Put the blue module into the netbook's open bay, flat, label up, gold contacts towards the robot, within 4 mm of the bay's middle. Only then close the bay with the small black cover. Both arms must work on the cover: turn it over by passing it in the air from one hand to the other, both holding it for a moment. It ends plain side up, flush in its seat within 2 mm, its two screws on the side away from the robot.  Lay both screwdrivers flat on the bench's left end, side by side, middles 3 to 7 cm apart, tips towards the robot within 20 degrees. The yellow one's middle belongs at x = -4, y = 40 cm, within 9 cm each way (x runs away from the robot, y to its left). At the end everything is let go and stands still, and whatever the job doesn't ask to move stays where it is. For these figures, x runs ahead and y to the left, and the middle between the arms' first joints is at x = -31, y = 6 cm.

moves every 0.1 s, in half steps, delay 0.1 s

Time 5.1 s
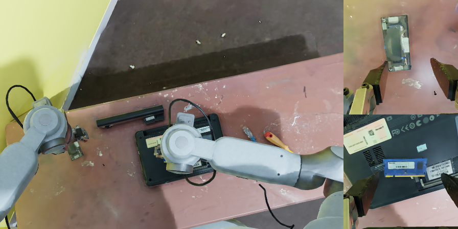C576 R502796294500600503599500489080e591716270 L426801304500600500591500541053e386705224

R494526500500498502500e501488520
R490534495e499486524
R500532500
R498528502
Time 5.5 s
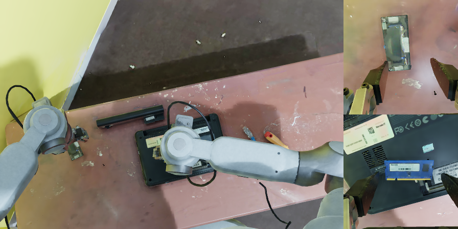C576 R501801294499600502599501490080e591715273 L426801304500600500591500541053e386705224

R496518502
R496512498e499488520
R498508496e501486520
R502502504
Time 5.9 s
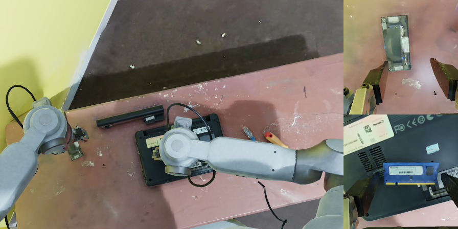C576 R500804293499600502600501490080e590714274 L426801304500600500591500541053e386705224

hold
hold
hold
hold
R502500502500500500478
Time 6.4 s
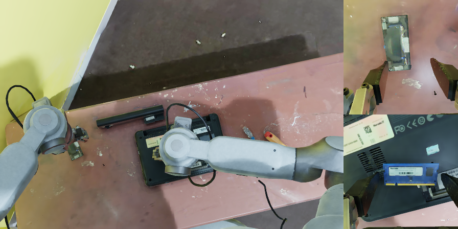C576 R500804294499600502600501490080e590713275 L426801304500600500591500541053e386705224

R502500502500500500478
R506502500500500498483
R506504498500500498491
R506502498500500498491
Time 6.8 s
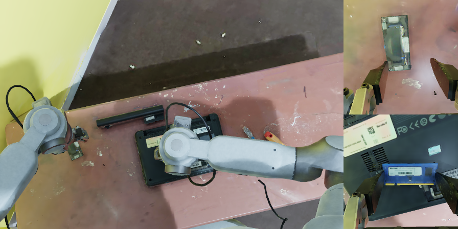C576 R499803294498600502600502490067e590713276 L426801304500600500591500541053e386705224

R506502498500500498491
R506504498
R506504498
R506502498
R506502498
R506502498
R504504498
R504502498
R504502498
R504502498
R504502498
R504502498
R504502498
R504502498
R504498498
R504494498
R514486495500492500490
R520480493500486502490e527466525
